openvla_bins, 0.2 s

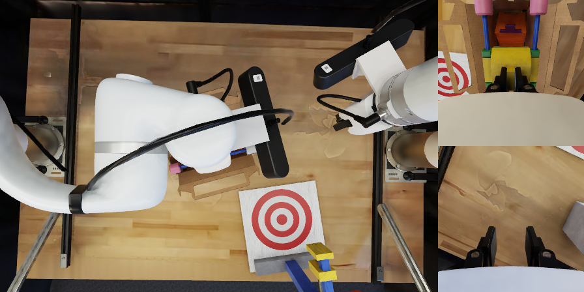R 277 -64 601, 0 3 100, -87 49 -2, 34. L -20 -8 585, 0 3 100, -26 -97 3, 10. Camera 860, 0 -3 -100

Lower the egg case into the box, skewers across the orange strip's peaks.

128 128 128 128 128 128 96 128 128 135 128 128 128 0
